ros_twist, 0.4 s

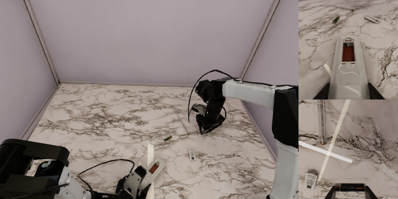R 339 -259 67, -3 -1 -100, 40 -92 0, 40. L 132 13 14, 73 -58 -38, -62 -78 0, 51. Camera -148 15 663, 76 -2 -65, 0 -100 4

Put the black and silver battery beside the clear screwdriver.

right_twist: {linear: {x: 0.013, y: -0.018, z: -0.042}, angular: {x: 0.00, y: 0.00, z: -0.03}}
right_gripper: {position: 0.035}
left_twist: {linear: {x: 0.000, y: -0.001, z: 0.000}, angular: {x: 0.00, y: 0.00, z: 0.00}}
left_gripper: {position: 0.028}
